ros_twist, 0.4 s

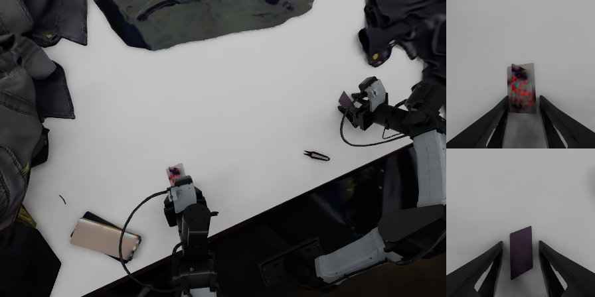R 407 -492 14, 48 19 -86, 36 -93 0, 57. L 344 67 15, 56 -5 -82, -10 -100 0, 48. Camera 493 36 701, -12 -16 -98, -32 -93 19

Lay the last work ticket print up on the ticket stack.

right_twist: {linear: {x: 0.002, y: 0.002, z: 0.001}, angular: {x: 0.01, y: -0.01, z: 0.00}}
right_gripper: {position: 0.041}
left_twist: {linear: {x: 0.000, y: 0.000, z: 0.000}, angular: {x: 0.00, y: 0.01, z: 0.00}}
left_gripper: {position: 0.049}
